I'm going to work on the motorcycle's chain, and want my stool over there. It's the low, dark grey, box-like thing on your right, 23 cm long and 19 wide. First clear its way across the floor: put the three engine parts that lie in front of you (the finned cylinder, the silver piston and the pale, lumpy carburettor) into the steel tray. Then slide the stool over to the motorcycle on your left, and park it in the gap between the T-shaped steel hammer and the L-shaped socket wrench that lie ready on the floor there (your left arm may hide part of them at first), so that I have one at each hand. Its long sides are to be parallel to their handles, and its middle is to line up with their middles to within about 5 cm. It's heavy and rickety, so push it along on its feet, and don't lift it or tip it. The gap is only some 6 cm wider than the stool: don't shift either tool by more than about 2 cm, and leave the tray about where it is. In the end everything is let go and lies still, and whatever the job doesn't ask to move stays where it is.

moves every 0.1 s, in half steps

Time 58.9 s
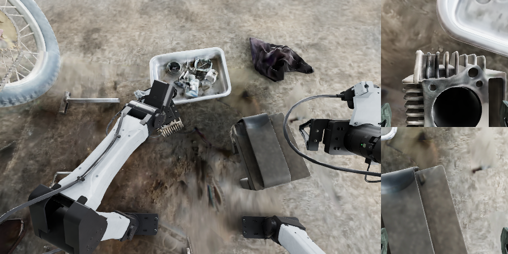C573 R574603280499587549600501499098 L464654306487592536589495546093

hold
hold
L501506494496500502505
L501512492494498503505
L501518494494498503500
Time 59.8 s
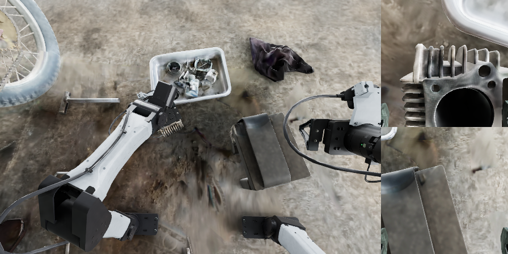C573 R574603280499587549600501499098 L463659305485594531589499546097

L498524496494500501500
L498524496494500503500
L499530494492500503500
L497536492490500503500
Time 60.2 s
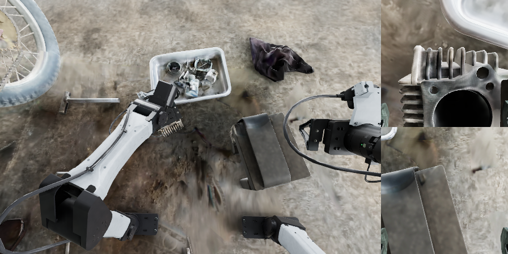C573 R574603280499587549600501499098 L464659306484594531589499546097

L497536490490500503500
L495542487487500505500
L496548485487500505500
L494548485487500505500
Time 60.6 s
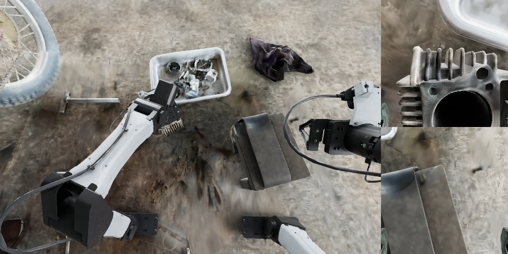C573 R574603280499587549600501499098 L464659307485594531589499546097

L492546483485500504500
L492546483485500504500
L492546483487500505500
L492546481485500504500
